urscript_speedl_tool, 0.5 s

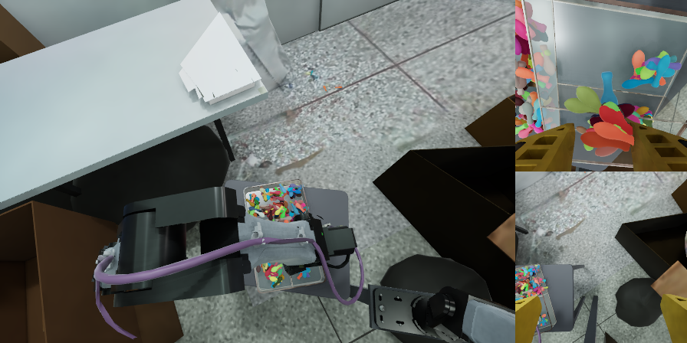R 382 245 178, 8 87 48, 99 -2 -14, 93. L 42 649 35, -7 100 -1, 30 2 -95, 40. Camera 561, -6 92 38, 100 7 0

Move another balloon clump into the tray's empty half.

speedl(in_tool([0.000, 0.000, 0.000, 0.00, 0.00, 0.00]), a=5) # right
rq_move(0) # right
speedl(in_tool([0.001, 0.005, 0.057, -0.01, 0.01, -0.02]), a=5) # left
rq_move(163) # left
